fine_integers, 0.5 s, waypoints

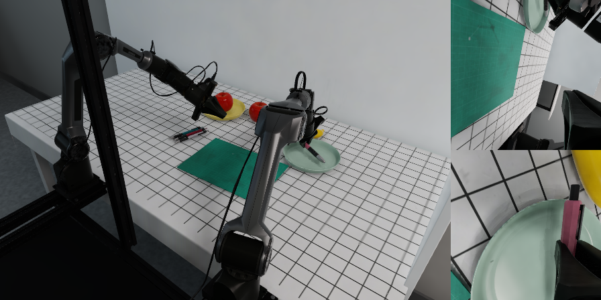R 563 -136 46, 42 11 -90, 85 -38 35, 13. L 366 55 166, 19 -88 -43, 23 -39 89, 0. Camera -351 -530 668, 64 51 -56, 63 -78 1
56295,-13644,4607,24093,16510,6257,1300,36592,5500,16632,19834,3512,408,0

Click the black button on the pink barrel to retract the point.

56658,-13285,2928,24000,16473,6377,0,36555,5475,16616,19838,3448,434,0
